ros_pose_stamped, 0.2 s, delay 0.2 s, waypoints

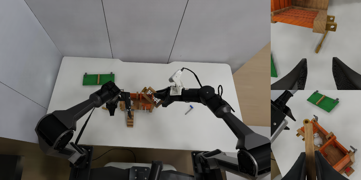R 273 -62 264, 23 80 -55, 76 -50 -41, 11. L 264 169 148, 12 14 -98, -98 -12 -14, 35. Camera -32 36 968, 42 1 -91, 4 -100 1
right_pose: {position: {x: 0.2729, y: -0.0617, z: 0.2641}, orientation: {x: -0.814, y: -0.335, z: -0.295, w: 0.371}}
right_gripper: {position: 0.0109}
left_pose: {position: {x: 0.2644, y: 0.1692, z: 0.1476}, orientation: {x: -0.747, y: 0.658, z: 0.002, w: 0.093}}
left_gripper: {position: 0.0350}

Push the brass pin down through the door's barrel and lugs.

right_pose: {position: {x: 0.2724, y: -0.0619, z: 0.2651}, orientation: {x: -0.814, y: -0.336, z: -0.297, w: 0.370}}
right_gripper: {position: 0.0000}
left_pose: {position: {x: 0.2558, y: 0.1845, z: 0.1257}, orientation: {x: -0.858, y: 0.511, z: 0.032, w: 0.040}}
left_gripper: {position: 0.0358}
